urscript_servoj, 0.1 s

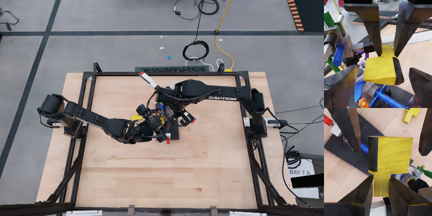R joints -5 115 114 -75 6 -45, 54 -28 191, 13 24 -96, 75 61 26, 17. L joints -14 97 63 -2 -53 -14, 29 13 194, 66 -66 -36, -75 -60 -27, 57. Camera -300 -2 1023, 40 2 -92, 1 -100 -2
servoj([-0.0829, 2.0072, 1.9972, -1.3108, 0.1088, -0.7835]) # right
rq_move(201) # right
servoj([-0.2488, 1.6992, 1.0947, -0.0394, -0.9308, -0.2411]) # left
rq_move(73) # left

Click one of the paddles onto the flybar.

rq_move(255) # right
servoj([-0.2371, 1.7089, 1.0987, -0.0197, -0.9203, -0.2289]) # left
rq_move(71) # left
